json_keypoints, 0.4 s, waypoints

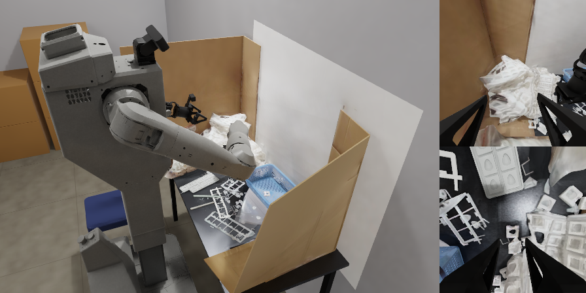R 483 111 46, -20 -1 -98, -3 100 0, 46. L 415 345 233, 93 2 -36, 2 -100 0, 89. Camera -76 -1204 1138, 30 77 -56, 93 -36 0
{"right": {"points": [507.2, 112.0, 163.5, 484.2, 77.9, 46.0, 482.1, 144.3, 45.9]}, "left": {"points": [303.4, 342.3, 276.2, 416.2, 290.0, 232.6, 414.0, 399.2, 232.6]}}

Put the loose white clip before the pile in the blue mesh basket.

{"right": {"points": [507.2, 111.0, 151.5, 484.2, 77.6, 33.7, 482.1, 144.6, 34.2]}, "left": {"points": [303.3, 342.4, 275.9, 416.1, 290.0, 232.3, 414.1, 399.2, 232.5]}}
